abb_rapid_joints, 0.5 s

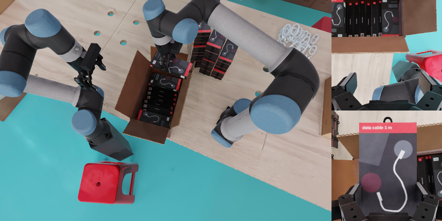R joints -185 -95 92 -73 -94 -199, 200 -45 360, -11 -21 -97, -89 45 0, 68. L joints -209 -144 108 -69 -93 13, 104 255 436, -8 -25 -97, -94 34 -1, 85. Camera -308 15 1122, 35 -2 -94, -8 -100 -1
T_ROB_R: MoveAbsJ [-184.8,-95.4,92.1,-73.4,-94.3,-198.7], vmax, fine, tool0;
T_ROB_R: g_MoveTo 68.2;
T_ROB_L: MoveAbsJ [-209.3,-144.0,107.9,-68.5,-93.1,12.7], vmax, fine, tool0;
T_ROB_L: g_MoveTo 84.9;

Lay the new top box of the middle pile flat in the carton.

T_ROB_R: MoveAbsJ [-178.1,-95.0,92.0,-73.7,-94.4,-198.9], vmax, fine, tool0;
T_ROB_R: g_MoveTo 55.0;
T_ROB_L: g_MoveTo 85.0;
